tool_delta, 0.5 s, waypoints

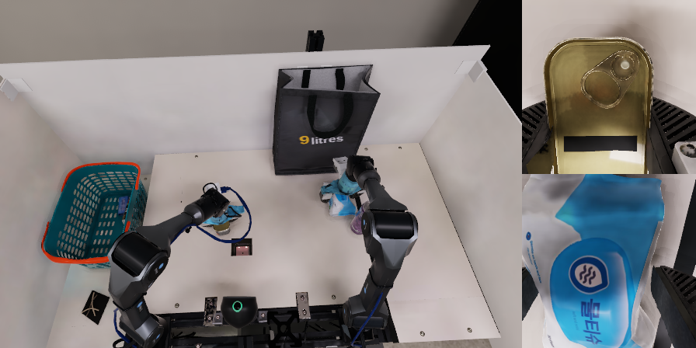R 274 938 495, -2 99 12, 99 0 16, 84. L -147 944 407, -7 98 20, 97 2 24, 53. Camera 1114, -1 84 54, 100 1 0

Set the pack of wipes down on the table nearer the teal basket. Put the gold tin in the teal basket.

R503480468501499496459 L512483462501500496459
